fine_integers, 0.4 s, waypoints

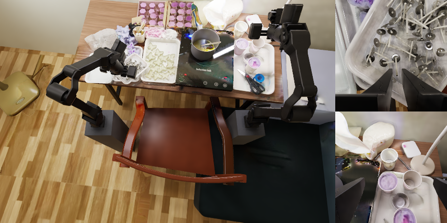R 352 -400 288, 76 -2 -65, -1 -100 1, 86. L 258 281 59, 22 -6 -97, -23 -97 1, 11. Camera -269 28 993, 32 1 -95, 0 -100 -1
35186,-40001,28847,28429,-135,13059,8560,25779,28067,5933,30673,-3564,3504,1114

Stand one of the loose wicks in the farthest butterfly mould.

35185,-40001,28849,28414,-139,13078,8560,25933,28147,5671,30678,-3536,3385,0
